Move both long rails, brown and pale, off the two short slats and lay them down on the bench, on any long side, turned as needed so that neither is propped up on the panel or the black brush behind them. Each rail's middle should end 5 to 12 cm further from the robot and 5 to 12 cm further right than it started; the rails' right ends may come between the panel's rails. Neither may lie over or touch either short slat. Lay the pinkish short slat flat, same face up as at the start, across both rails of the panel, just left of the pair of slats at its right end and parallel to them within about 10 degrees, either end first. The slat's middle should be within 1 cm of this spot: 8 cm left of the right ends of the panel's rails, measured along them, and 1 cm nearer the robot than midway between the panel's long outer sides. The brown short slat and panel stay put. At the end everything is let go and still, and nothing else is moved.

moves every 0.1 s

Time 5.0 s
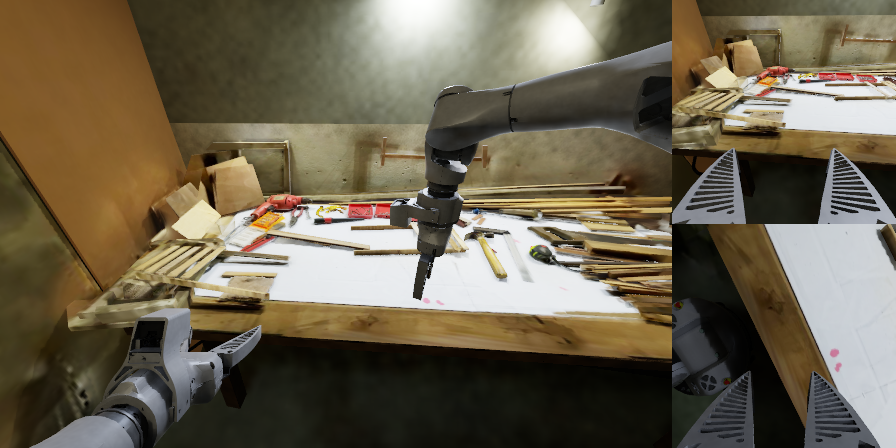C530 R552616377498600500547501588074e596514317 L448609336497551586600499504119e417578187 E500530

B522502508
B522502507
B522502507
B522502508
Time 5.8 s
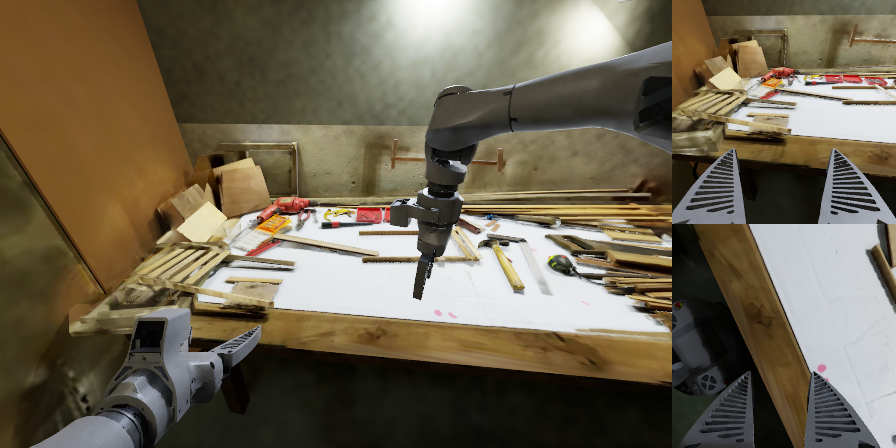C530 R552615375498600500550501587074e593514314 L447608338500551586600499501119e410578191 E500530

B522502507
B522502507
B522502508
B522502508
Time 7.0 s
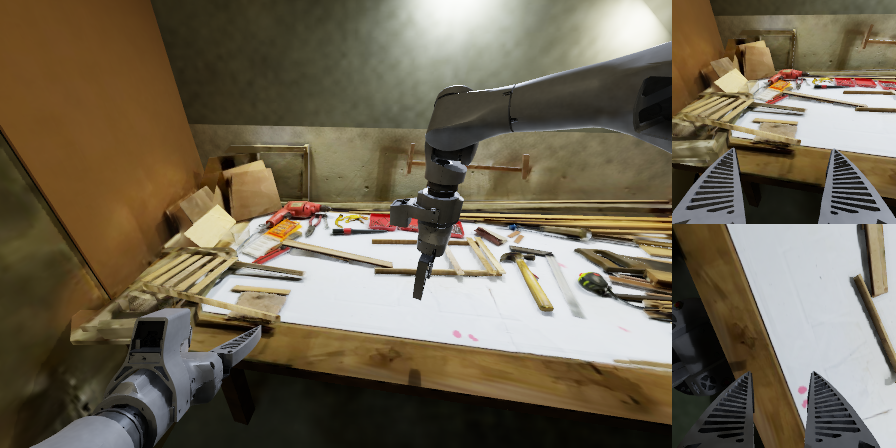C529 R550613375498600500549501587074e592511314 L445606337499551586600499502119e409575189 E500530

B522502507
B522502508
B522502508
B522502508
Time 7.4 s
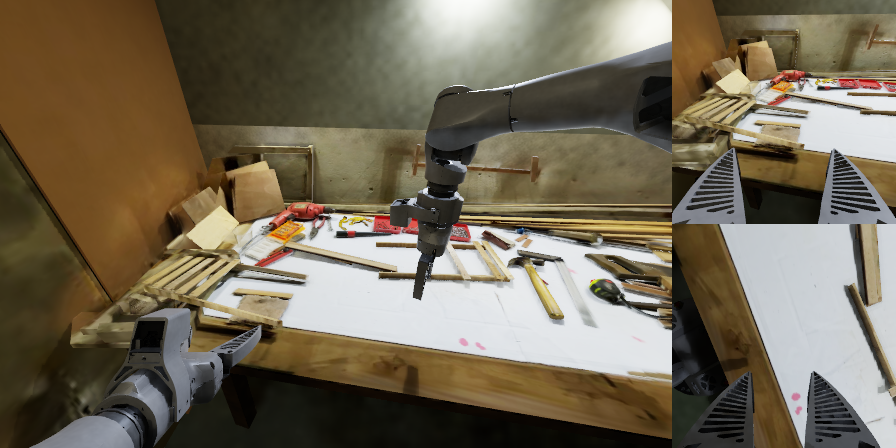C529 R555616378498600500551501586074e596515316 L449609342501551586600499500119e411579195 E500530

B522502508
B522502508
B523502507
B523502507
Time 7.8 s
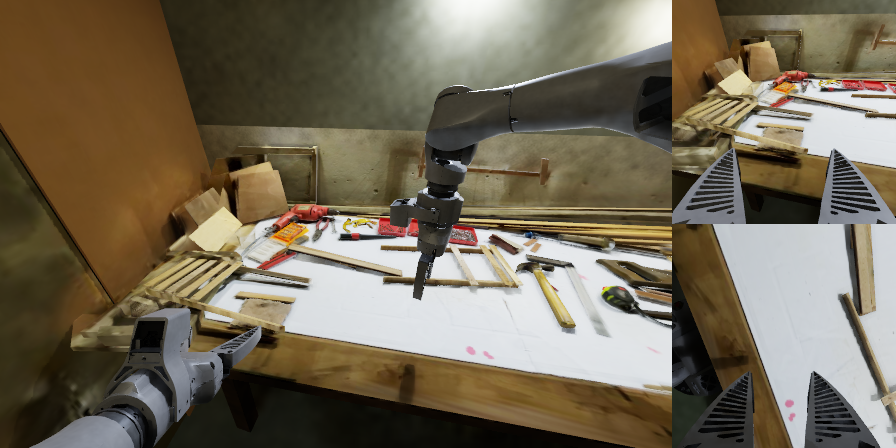C530 R549619374498600500550501587074e591518313 L444612336500551586600499501119e408582189 E500530

B523502508
B523502508
B522502508
B522502508
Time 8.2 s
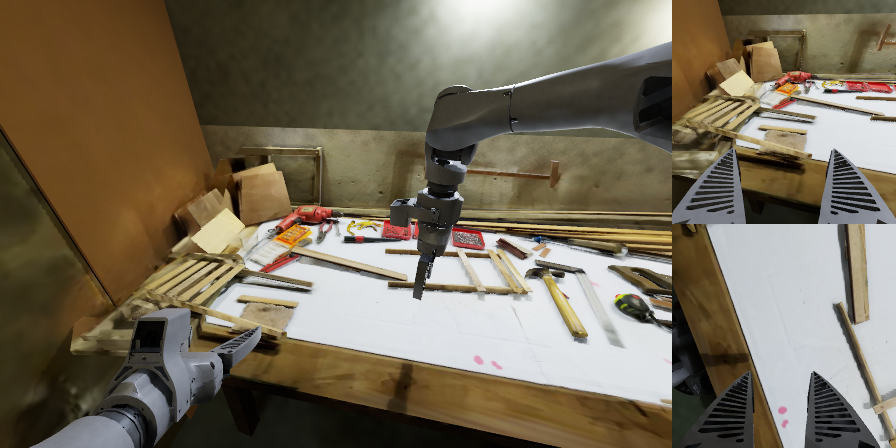C530 R551617375498600500549501587074e592515314 L446610337500551586600499501119e410579190 E500530

B522501508
B522501508
B522501508
B522502507
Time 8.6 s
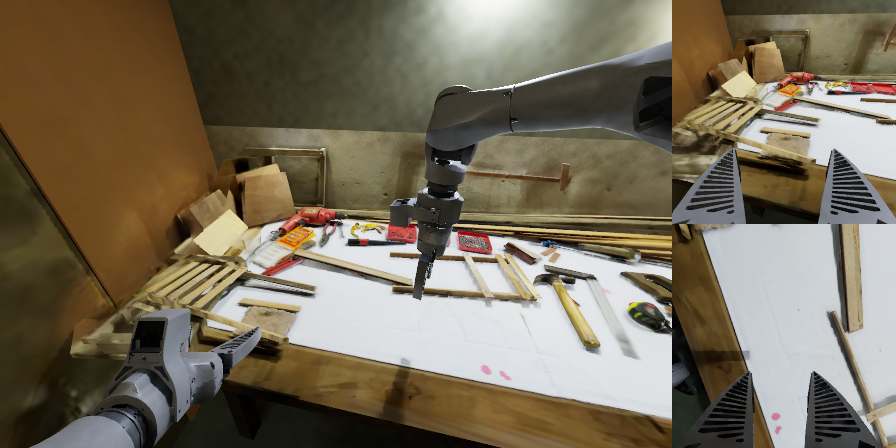C530 R551613376498600500551501586074e591511315 L445606340501551586600499500119e407575193 E500530

B522502507
B522502507
B523502508
B523502508
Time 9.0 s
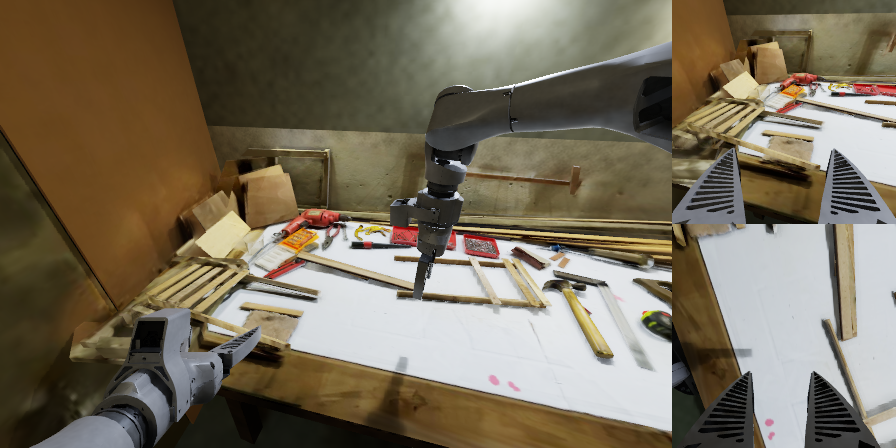C530 R552617375498600500548501587074e594516315 L447611336499551586600499502119e412580189 E500530

B523502508
B523502508
B522501508
B522501508
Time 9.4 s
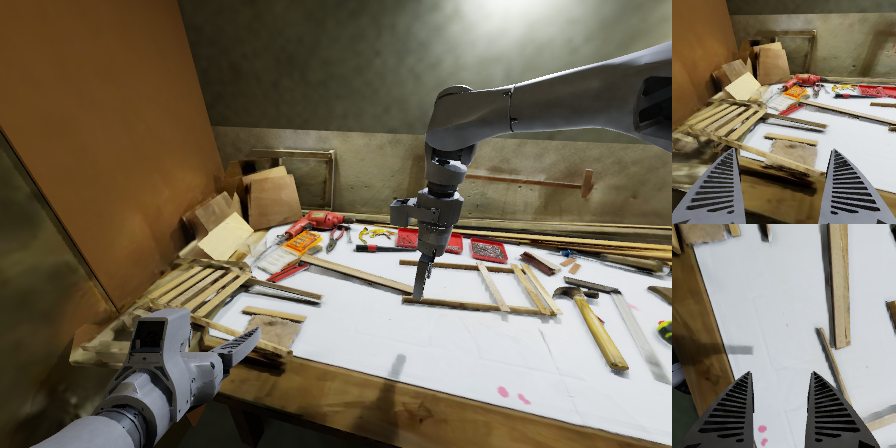C531 R551618374498600500550501587074e592516313 L446611337500551586600499501119e409581189 E500530

B522501508
B522502508
B522502507
B523502507
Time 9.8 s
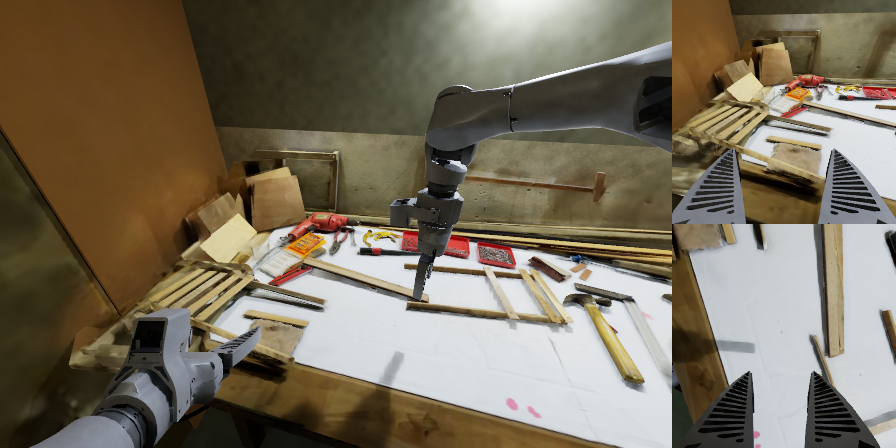C530 R549613374498600500550501587074e590512313 L443606337500551586600499500119e406576190 E500530

B523502508
B523502508
B523501508
B522501508
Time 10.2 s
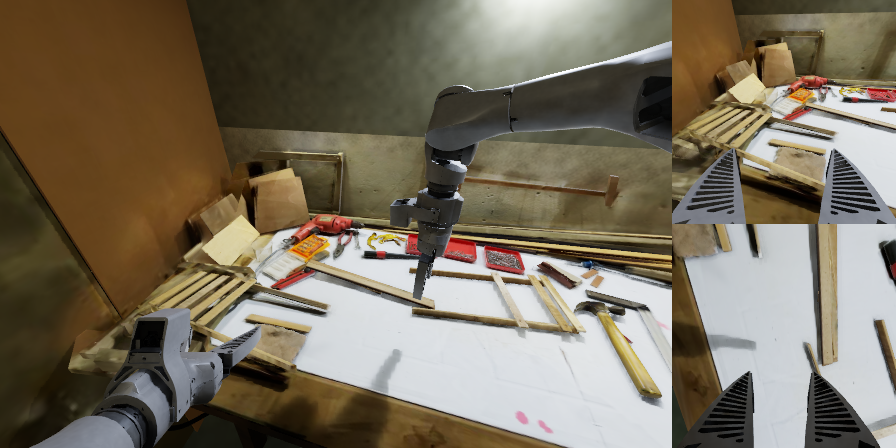C530 R551615376498600500549501587074e593514315 L446608338500551586600499501119e410578190 E500530

B522501507
B522502507
B522502508
B522502508
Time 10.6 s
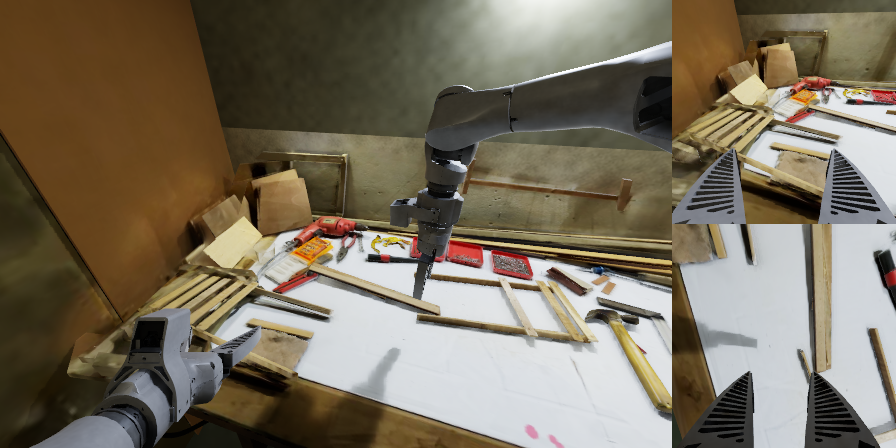C530 R550617376498600500550501586074e590516314 L444611339500551586600499500119e406580192 E500530

B523502508
B523501508
B523501507
B523501508
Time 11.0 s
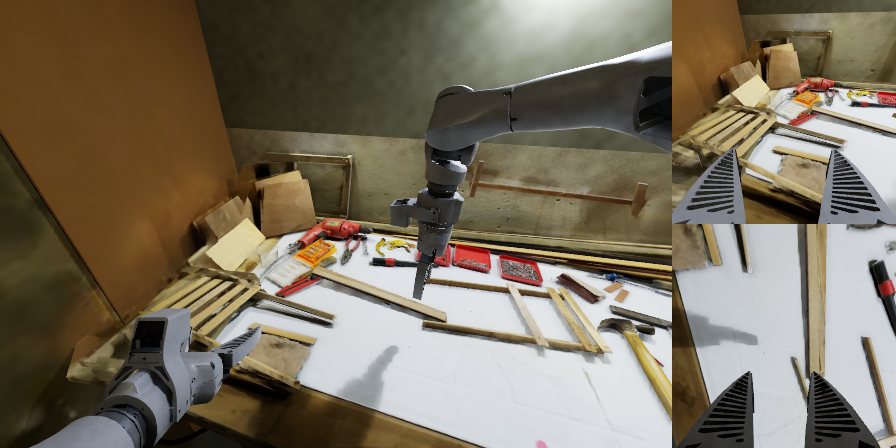C530 R551621374498600500549501587074e593520313 L446614336500551586600499501119e410584188 E500530

B522502508
B522502508
B522502508
B522501507
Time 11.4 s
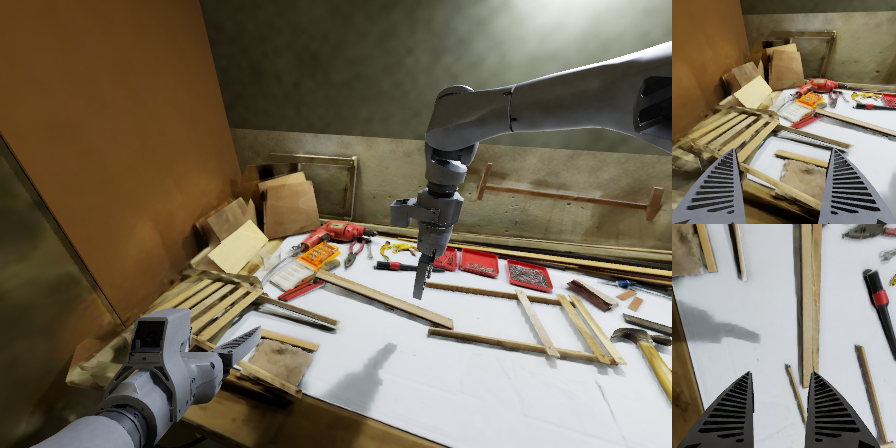C530 R553616376498600500550501587074e594514315 L448609339500551586600499501119e411578191 E500530

B523501507
B523501508
B523501508
B523502508
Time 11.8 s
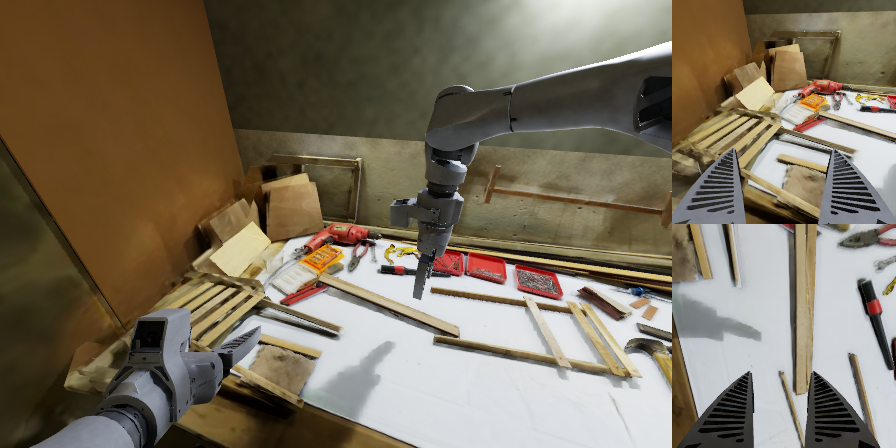C530 R552615377498600500550501587074e593514316 L447609339500551586600499501119e410578192 E500530

B522502508
B522502507
B522502508
B522501508
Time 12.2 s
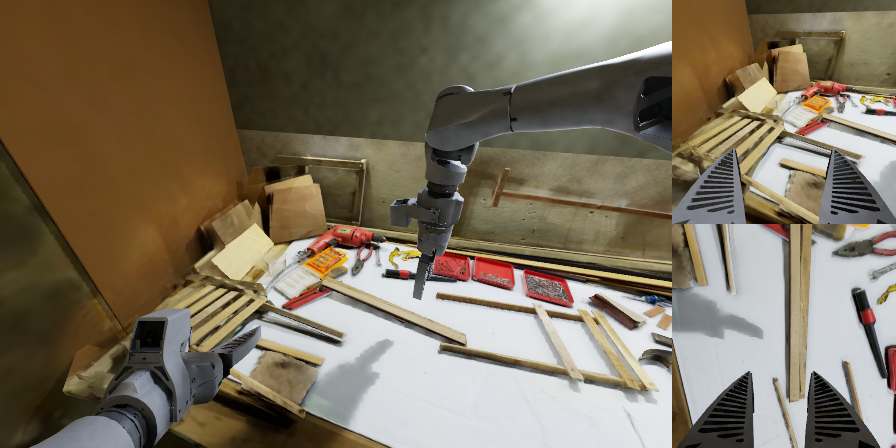C529 R550614377498600500550501587074e591513316 L444608339500551586600499501119e408577192 E500530

B523501508
B523501508
B523501507
B518501505
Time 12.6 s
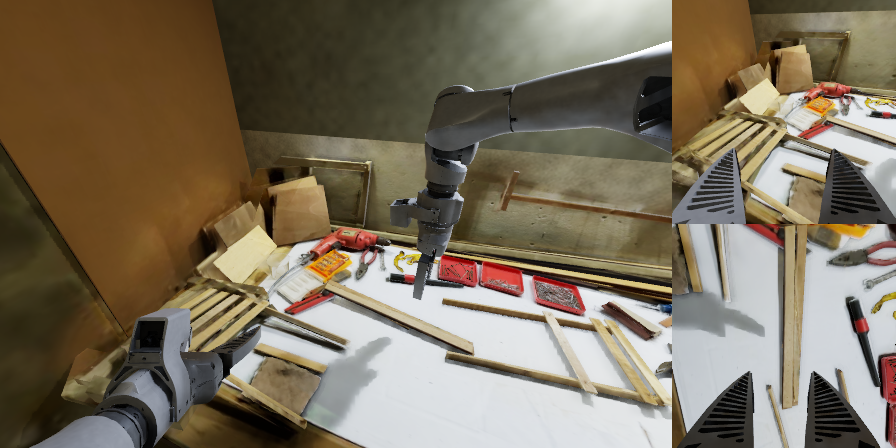C530 R550613381498600500549501587074e592512319 L445606343500551586600499501119e409576195 E500530

B513501503
B508501502
hold
hold
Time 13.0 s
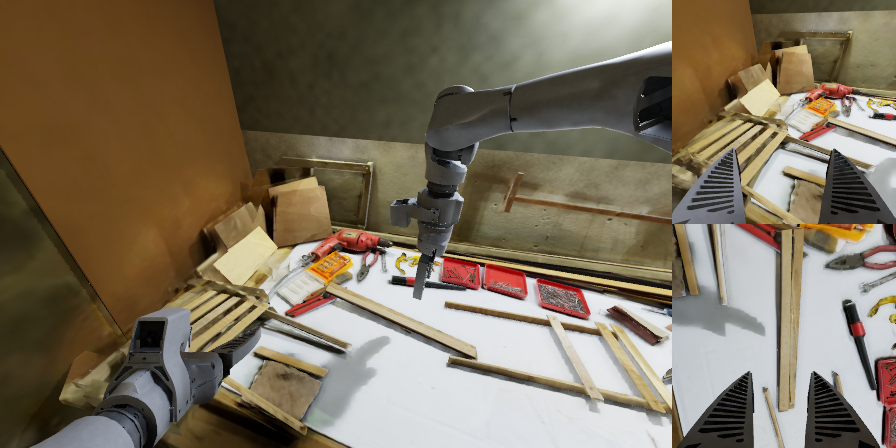C530 R552617378498600500550501587074e593516317 L446610341500551586600499501119e410580193 E499531

hold
hold
E372560
E372560
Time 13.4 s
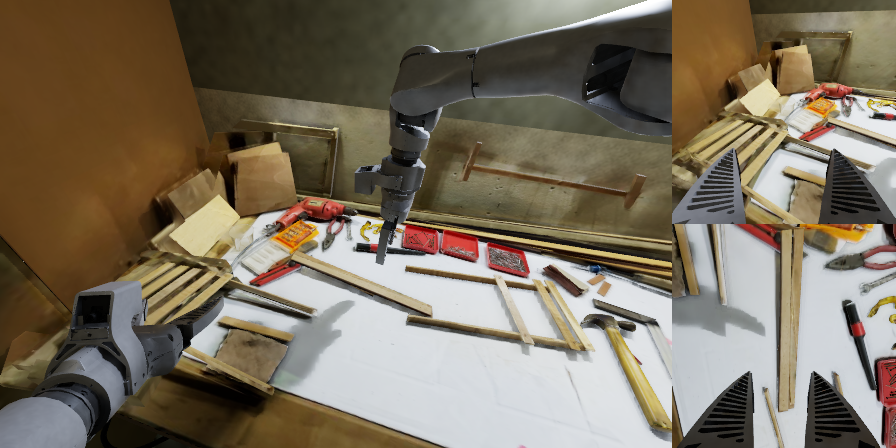C536 R539612377498600499541501591074e586511320 L438606329491551586599499511119e416575178 E491537

E412526
E478503
hold
hold
R498503499e500501500
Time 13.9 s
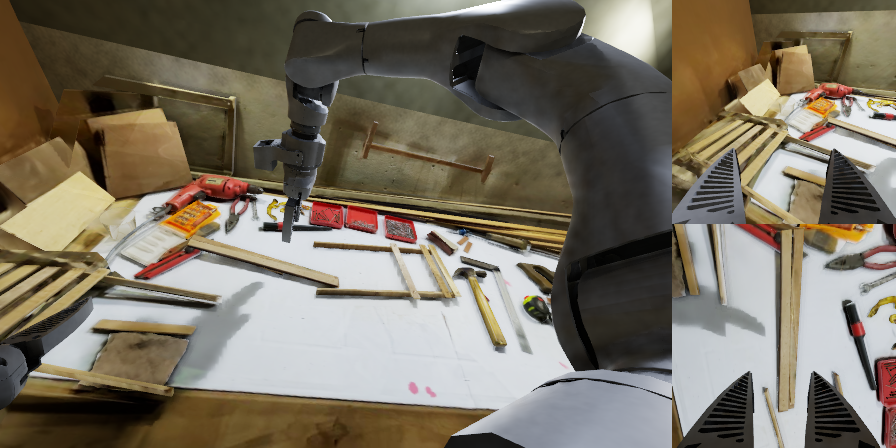C538 R494612380499600499512501599074e555511340 L411605305467551579592499539119e434575155 E474541

R493512497501498500500e495501500
R487525493501497500500e490501500
R482535491502496500500e484502500
R477540492503496500500e479503500
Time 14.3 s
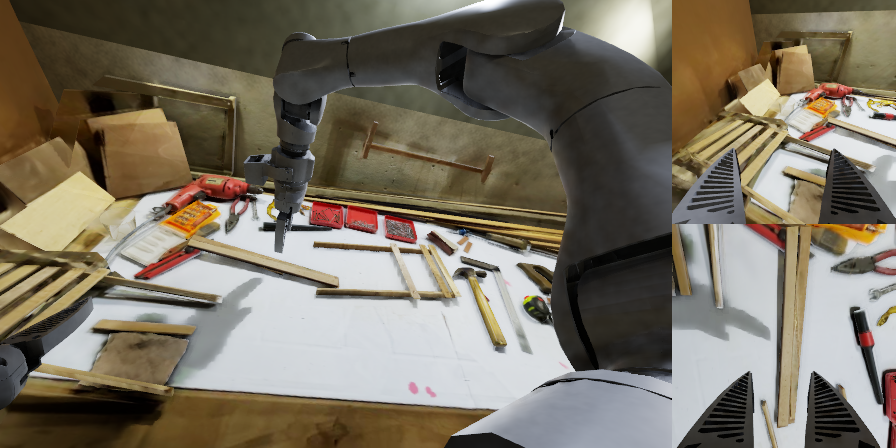C538 R489622379499600502509498600074e551511340 L411605305467551579592499539119e434575155 E474541

R476542493504498501500e477503499
R477542496506500501500e476503498
R480538502508501501500e476503497
R484533505509503501500e477503497
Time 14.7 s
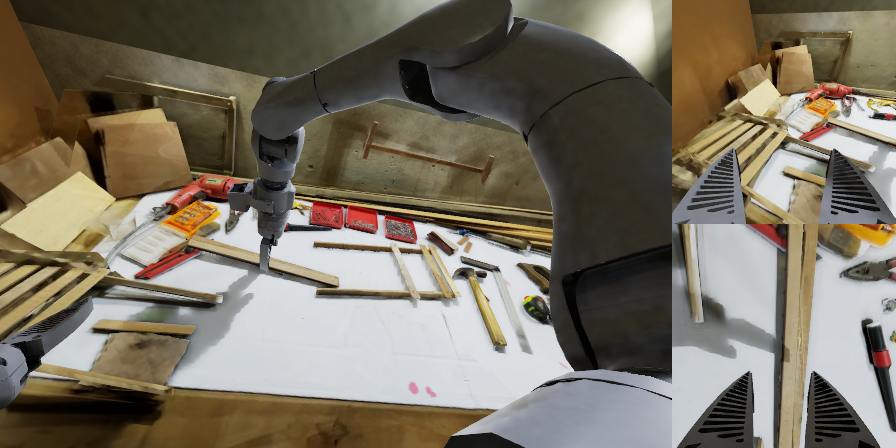C538 R482638379498599512511488599074e542512339 L411605305467551579592499539119e434575155 E474541

R488526508508504500500e480503497
R492518508507503500500e484503497
R495512505504502500500e490502498
R498506499e496501499
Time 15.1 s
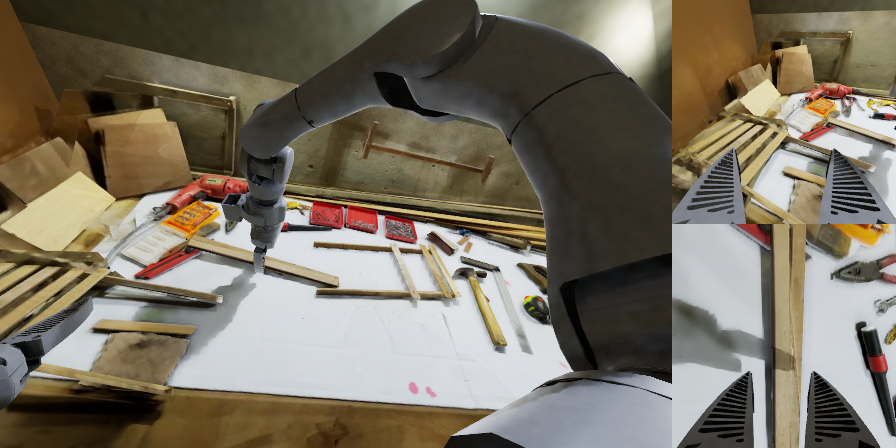C538 R479644382498598520515480597074e537512338 L411605305467551579592499539119e434575155 E474541

R500503498
R501502498
R501502498
R501502498
R501502497
R500502498
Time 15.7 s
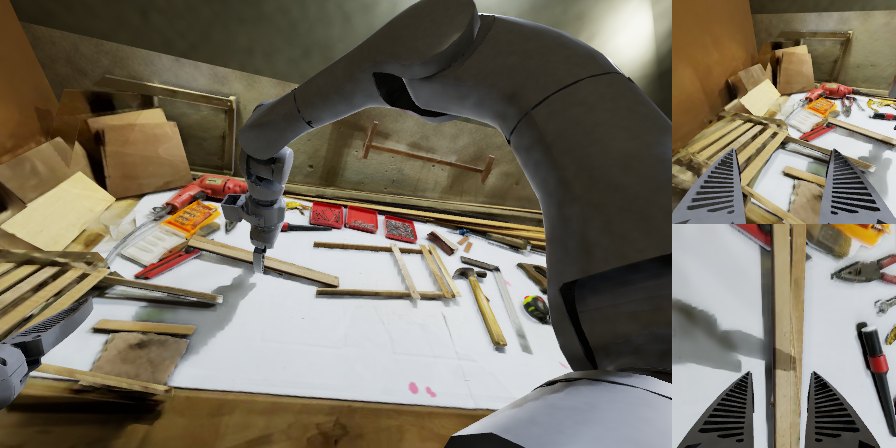C538 R479644382498598520515480597074e537512338 L411605305467551579592499539119e434575155 E474541

R500502498
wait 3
R500501501
hold
R499501502
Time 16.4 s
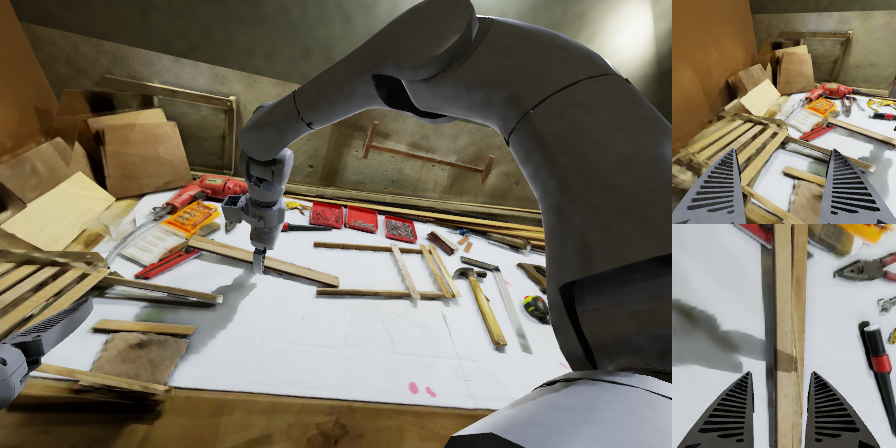C538 R479645382498598520515481597074e537513338 L411605305467551579592499539119e434575155 E474541

R499502502
R500502503501499500500
R500502503
R500501504
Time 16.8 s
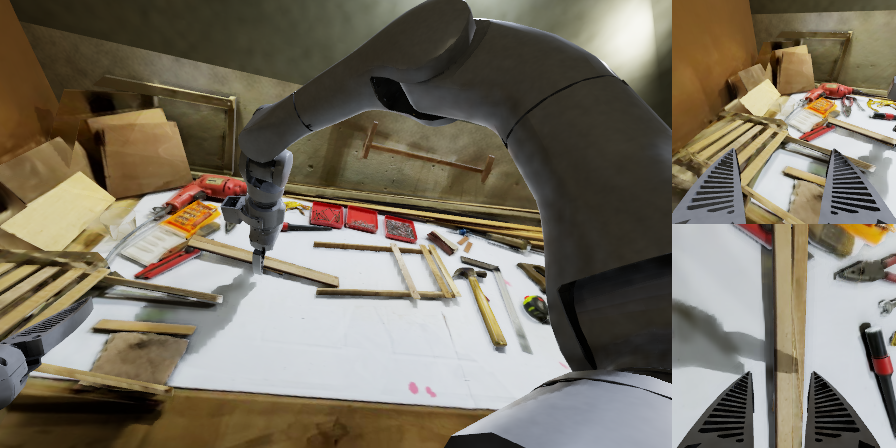C538 R478646382498598520515481597074e536513338 L411605305467551579592499539119e434575155 E474541

R500501504
R500501503
R500502502
R500502502
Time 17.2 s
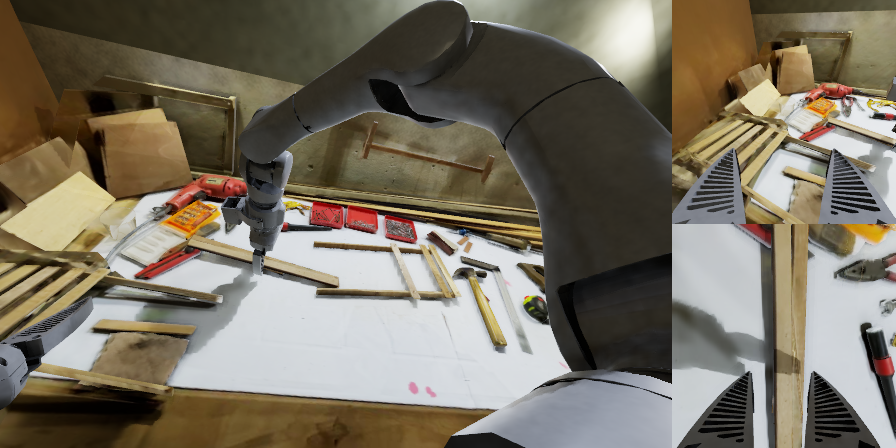C538 R478647382498598520515481597074e536514338 L411605305467551579592499539119e434575155 E474541

R500502503
R501502503
R501502503
R500502503
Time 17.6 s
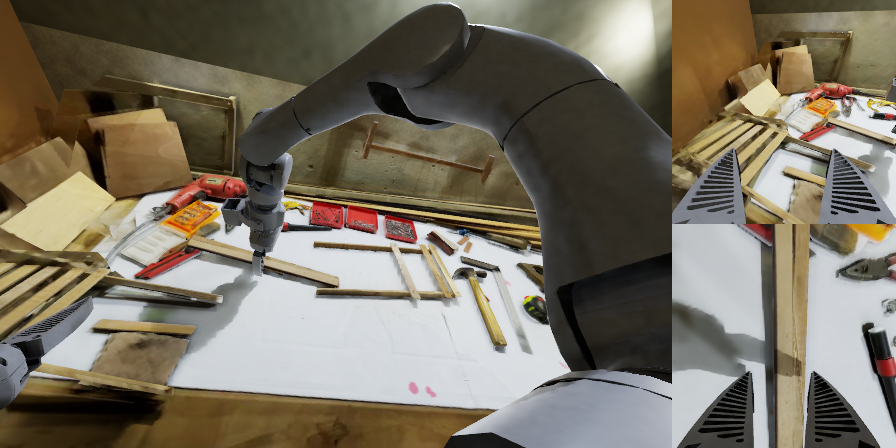C538 R478648382498598520515481597074e536515338 L411605305467551579592499539119e434575155 E474541

R500502503
R500502503
R501502503
R501502503
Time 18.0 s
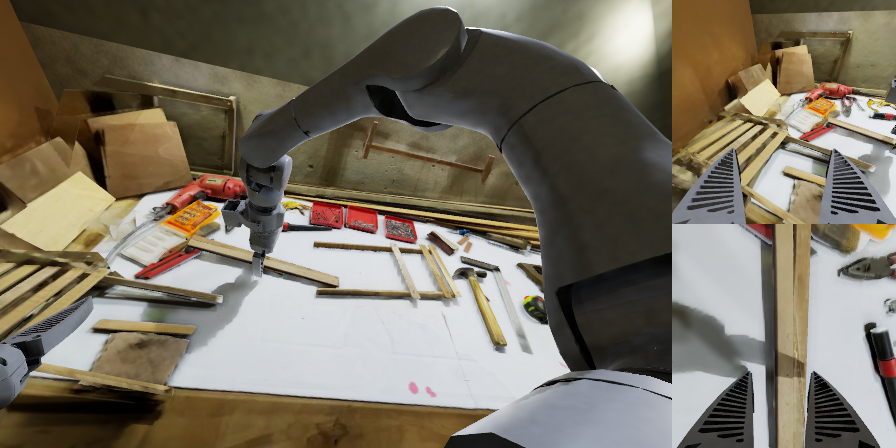C538 R478649382498598520515481597074e536516338 L411605305467551579592499539119e434575155 E474541

R500502503
R500502503
R500502503
R501501503
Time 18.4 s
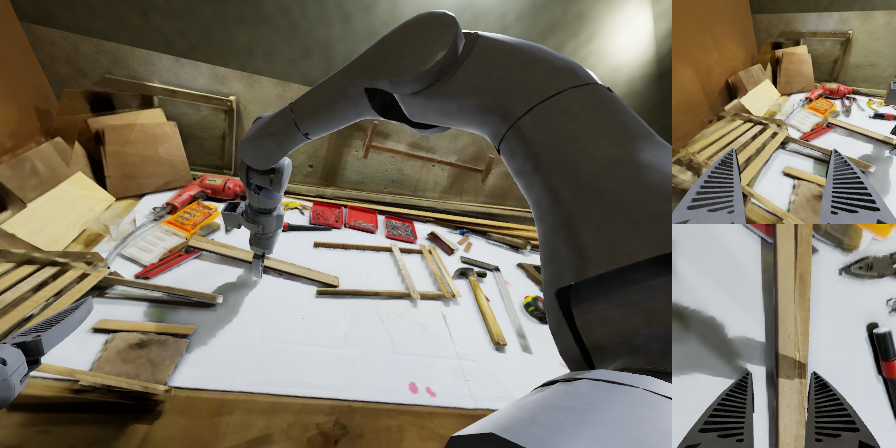C538 R478650382498598520515481597074e536516338 L411605305467551579592499539119e434575155 E474541

R501501503
R501501503
R501502503
R500502503
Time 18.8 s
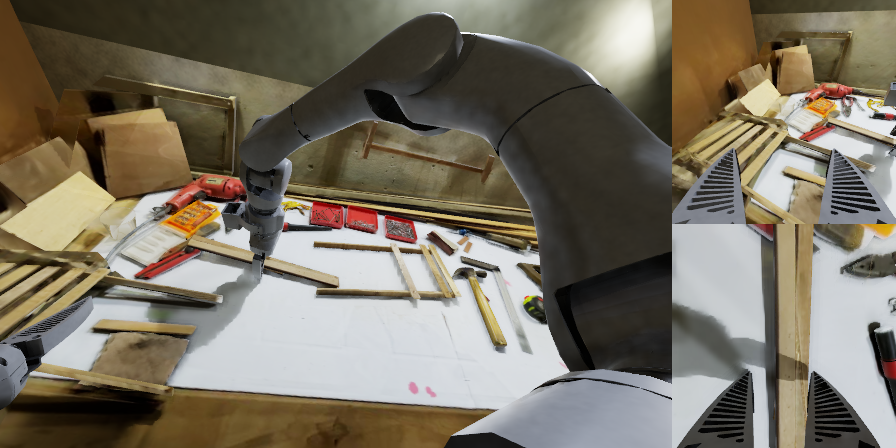C538 R478650382498598520515481597074e536517338 L411605305467551579592499539119e434575155 E474541

R500502503
R500502503
R500502503
R501502503
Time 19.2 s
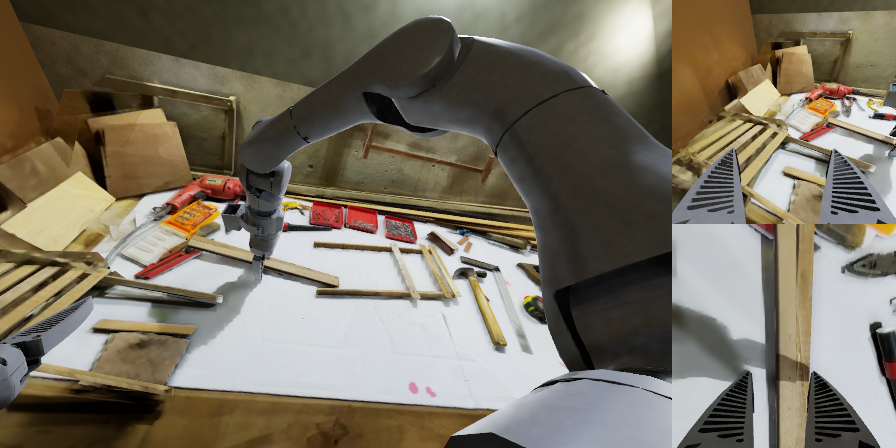C538 R478651382498598520515481597074e536517338 L411605305467551579592499539119e434575155 E474541

R500500500500500500500
hold
R500499500
R500498500
R500498500
R500497500
R500497500
R500497500
R500496502501499500495
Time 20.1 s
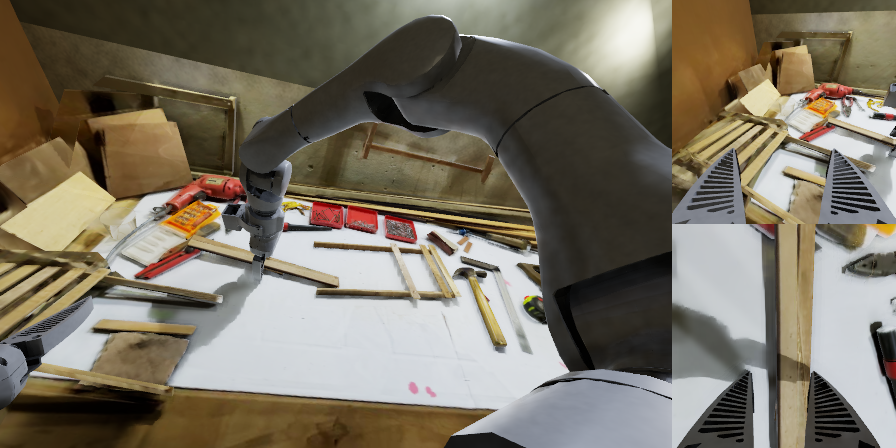C538 R479651382498598520515481597073e536517338 L411605305467551579592499539119e434575155 E474541

R499495504501499500495
R499495504501499500490
R499496504501499500490
R499497504501499500490
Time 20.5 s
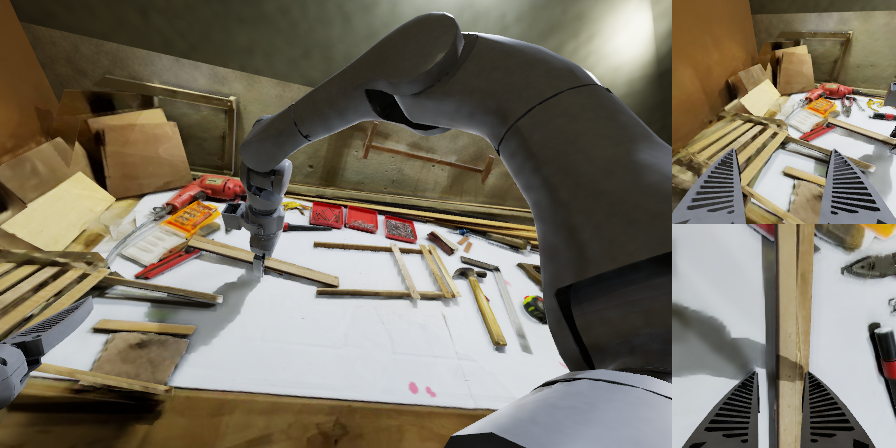C538 R478650382498598520514481597058e536516338 L411605305467551579592499539119e434575155 E474541

R499498503501500500490
R499498502501500500490
R499498502500500500490
R499499500500500500490
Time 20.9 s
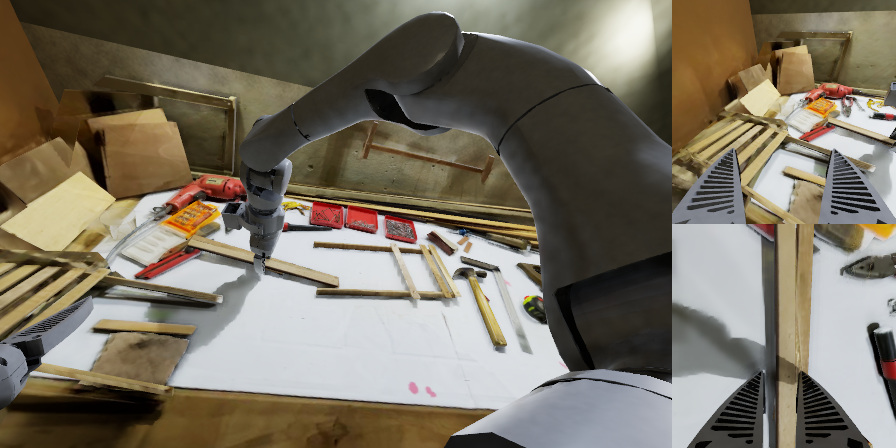C538 R478650383498598520514481597040e536516338 L411605305467551579592499539119e434575155 E474541

R500499502500500500490
R500499501500500500490
R500499501500500500490
R500499501500500500490
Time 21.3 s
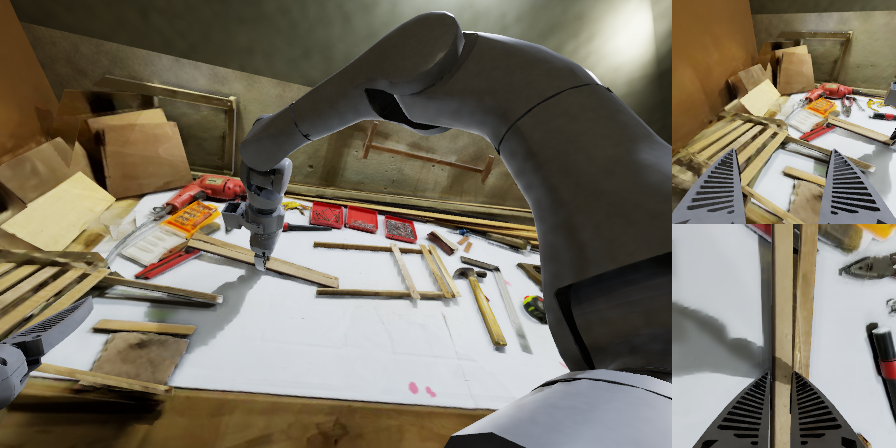C538 R478650383498598520514481597025e536516338 L411605305467551579592499539119e434575155 E474541

R500500501500500500490
R500500501500500500490
R500500500500500500495
R500500499500500500495
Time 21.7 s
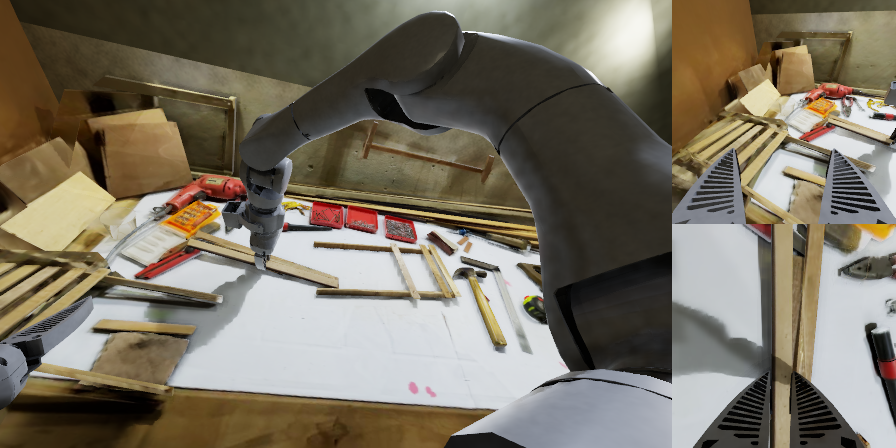C538 R478650383498598520514480597024e536516338 L411605305467551579592499539119e434575155 E474541

R500496499500500500495
R500493499500500500505
R500483500
R500476499
